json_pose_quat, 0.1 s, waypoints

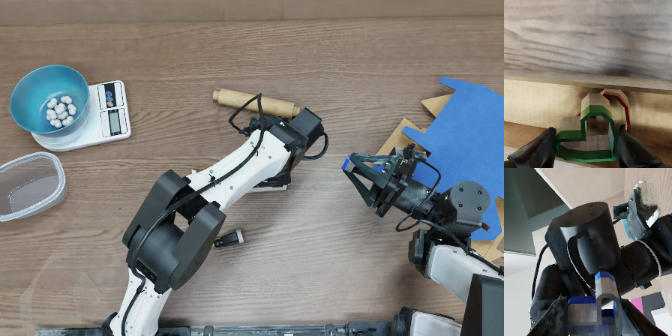R 292 -152 205, 55 83 2, -29 22 -93, 28. L 332 23 46, 17 25 -95, 10 -97 -24, 34. Camera 26 22 900, 36 0 -93, -2 -100 -1
{"right": {"position": [0.292, -0.152, 0.205], "rotation": [0.711, -0.621, 0.321, -0.078], "gripper": 0.028}, "left": {"position": [0.332, 0.023, 0.046], "rotation": [0.126, -0.987, -0.038, -0.089], "gripper": 0.034}}

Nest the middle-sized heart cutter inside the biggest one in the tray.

{"right": {"position": [0.291, -0.152, 0.204], "rotation": [0.709, -0.622, 0.322, -0.077], "gripper": 0.023}, "left": {"position": [0.329, 0.021, 0.040], "rotation": [0.126, -0.988, -0.032, -0.082], "gripper": 0.028}}
